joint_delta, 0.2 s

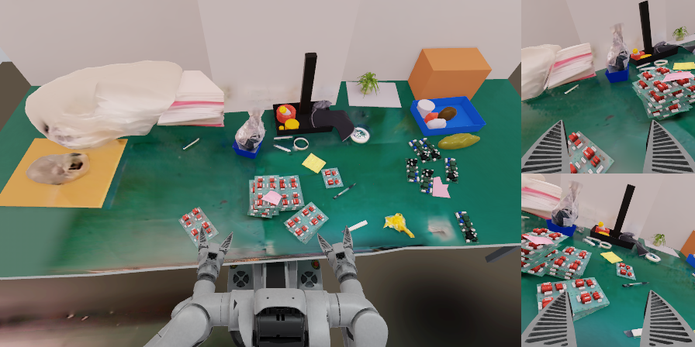R joints -154 5 5 -168 -20 -26 19, 362 -246 181, 92 4 -39, 16 -95 28, 113. L joints 168 44 -23 -167 -27 19 34, 362 251 197, 93 -1 -36, -12 -96 -26, 119. Camera -158 26 1384, 57 3 -82, 1 -100 -3

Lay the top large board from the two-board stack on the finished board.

R650457569528536369619472
